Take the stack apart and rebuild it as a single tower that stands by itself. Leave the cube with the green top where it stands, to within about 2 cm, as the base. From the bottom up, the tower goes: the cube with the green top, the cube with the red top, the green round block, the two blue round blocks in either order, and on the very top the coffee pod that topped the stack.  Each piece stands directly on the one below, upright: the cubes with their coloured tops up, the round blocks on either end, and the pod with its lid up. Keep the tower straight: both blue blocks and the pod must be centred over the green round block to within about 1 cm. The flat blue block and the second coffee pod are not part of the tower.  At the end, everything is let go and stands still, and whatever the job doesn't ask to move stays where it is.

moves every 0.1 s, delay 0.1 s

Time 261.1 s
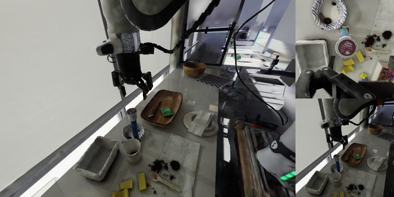C534 R485560337501600500594499467088e603479320

done
